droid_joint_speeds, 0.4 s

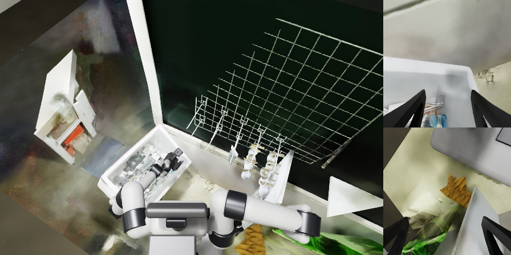R joints -61 96 -123 -142 -38 26 -59, 19 -234 578, -40 -7 -91, 84 37 -40, 89. L joints 0 31 -37 -98 7 25 -12, 445 45 431, 53 -50 -69, -73 -68 -6, 54. Camera -126 -45 1822, 50 1 -86, 1 -100 0

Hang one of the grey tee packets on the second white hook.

[0.00, 0.00, 0.00, 0.00, 0.00, 0.00, 0.00, 0.01, -0.26, -0.17, 0.09, 0.58, 0.00, 0.62, 0.13, 0.38]
